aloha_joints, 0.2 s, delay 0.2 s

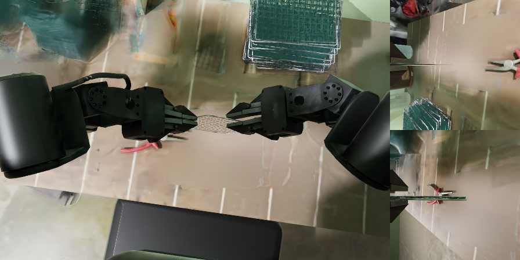R joints -46 -50 76 -115 156 -26 -42, 306 -24 177, -15 69 -70, -98 -20 0, 12. L joints -29 64 -61 -135 -144 -40 18, 284 65 201, 14 -70 -70, 98 19 0, 3. Camera 158 28 907, 16 3 -99, 18 -98 0
[-0.507, 1.110, -1.061, -2.351, -2.506, -0.699, 0.311, 0.03, -0.797, -0.879, 1.327, -2.003, 2.722, -0.446, -0.735, 0.11]

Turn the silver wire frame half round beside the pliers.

[-0.508, 1.111, -1.061, -2.350, -2.507, -0.699, 0.310, 0.00, -0.797, -0.879, 1.329, -2.009, 2.722, -0.453, -0.734, 0.00]
